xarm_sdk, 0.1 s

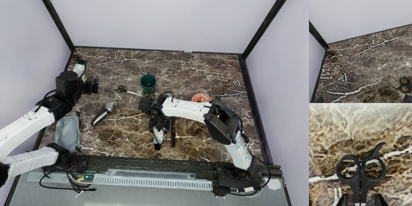R 168 -27 17, -17 0 -99, 4 100 -1, 32. L 351 321 219, 91 2 -42, -7 -98 -21, 91. Camera -121 -11 866, 48 1 -88, 5 -100 1
right.set_servo_cartesian([168.3, -27.3, 16.5, -179.7, -9.6, 177.7])
right.set_gripper_position(294)
left.set_servo_cartesian([350.7, 320.6, 218.8, -154.0, -61.9, -27.6])
left.set_gripper_position(850)

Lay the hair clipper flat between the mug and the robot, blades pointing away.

right.set_servo_cartesian([170.4, -35.5, 40.2, -179.6, -10.5, 174.5])
left.set_servo_cartesian([336.5, 314.1, 198.4, -157.6, -52.8, -28.2])
left.set_gripper_position(655)
